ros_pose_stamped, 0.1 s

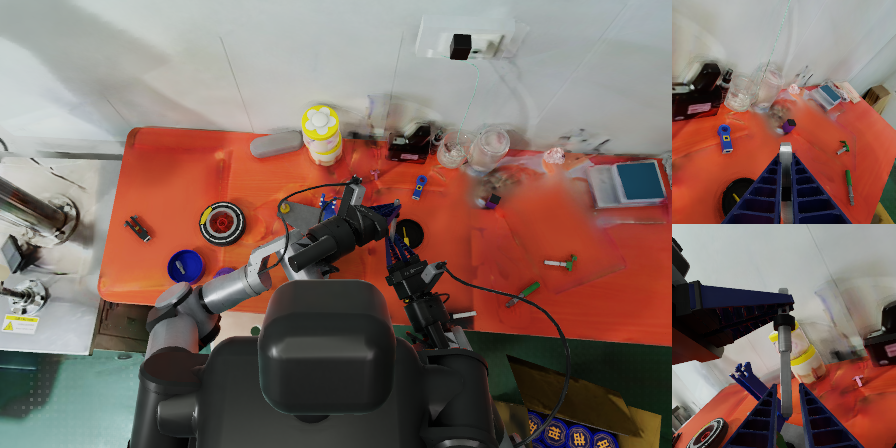R 348 -173 195, 92 36 15, 38 -80 -46, 21. L 404 -180 257, 55 -79 -27, -62 -60 51, 10. Camera 41 -34 1244, 31 0 -95, -1 -100 0
right_pose: {position: {x: 0.3482, y: -0.1730, z: 0.1951}, orientation: {x: -0.651, y: 0.039, z: -0.689, w: 0.316}}
right_gripper: {position: 0.0208}
left_pose: {position: {x: 0.4041, y: -0.1799, z: 0.2572}, orientation: {x: 0.779, y: -0.165, z: 0.439, w: 0.417}}
left_gripper: {position: 0.0099}

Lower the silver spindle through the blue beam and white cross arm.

right_pose: {position: {x: 0.3486, y: -0.1719, z: 0.1952}, orientation: {x: -0.651, y: 0.040, z: -0.688, w: 0.317}}
right_gripper: {position: 0.0175}
left_pose: {position: {x: 0.4042, y: -0.1798, z: 0.2573}, orientation: {x: 0.779, y: -0.164, z: 0.438, w: 0.416}}
left_gripper: {position: 0.0000}
